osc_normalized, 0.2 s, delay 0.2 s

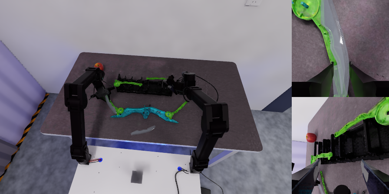R 469 -142 164, 57 65 -50, -7 -57 -82, 62. L 396 264 36, -19 -26 -95, -43 89 -15, 25. Camera -180 -47 941, 57 4 -82, 7 -100 0

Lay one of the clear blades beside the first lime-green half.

[0.067, -0.046, -0.018, -0.200, -0.034, 0.088, -0.35, -0.001, 0.002, 0.002, 0.000, 0.000, 0.000, 0.74]
